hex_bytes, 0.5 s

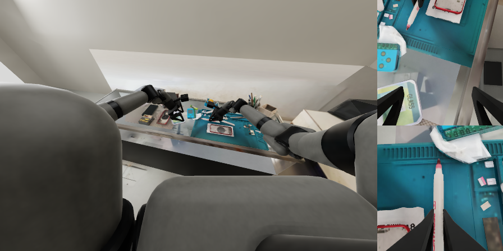R 159 517 566, -56 81 15, 28 1 96, 10. L -39 425 502, 59 81 5, 7 1 -100, 80. Base. Camera 544, 0 71 70, 100 0 0

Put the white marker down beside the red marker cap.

7C57FE87C800800800FFF81080C7F67ED809808178800800800
